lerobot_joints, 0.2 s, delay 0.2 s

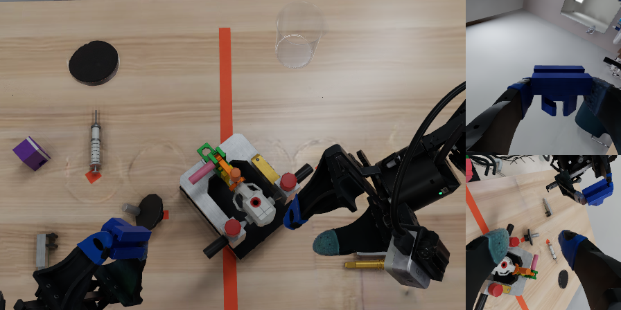R joints 60 60 -71 91 -40 30 78, 215 -80 268, -33 80 -50, 37 59 72, 47. L joints 29 -28 11 94 30 40 -54, 219 104 269, 68 -58 46, 13 -52 -84, 44. Camera 129 -4 816, 30 -1 -95, -4 -100 0
{"right_j1.pos": 59.6, "right_j2.pos": 60.0, "right_j3.pos": -71.0, "right_j4.pos": 91.3, "right_j5.pos": -39.7, "right_j6.pos": 30.0, "right_j7.pos": 77.7, "right_grip.pos": 50, "left_j1.pos": 28.6, "left_j2.pos": -28.3, "left_j3.pos": 10.6, "left_j4.pos": 94.1, "left_j5.pos": 29.8, "left_j6.pos": 39.9, "left_j7.pos": -53.8, "left_grip.pos": 46}

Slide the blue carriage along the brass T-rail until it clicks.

{"right_j1.pos": 59.7, "right_j2.pos": 60.0, "right_j3.pos": -71.1, "right_j4.pos": 91.3, "right_j5.pos": -39.7, "right_j6.pos": 30.0, "right_j7.pos": 77.7, "right_grip.pos": 50, "left_j1.pos": 28.6, "left_j2.pos": -25.4, "left_j3.pos": 4.0, "left_j4.pos": 94.2, "left_j5.pos": 32.1, "left_j6.pos": 35.8, "left_j7.pos": -62.0, "left_grip.pos": 0}
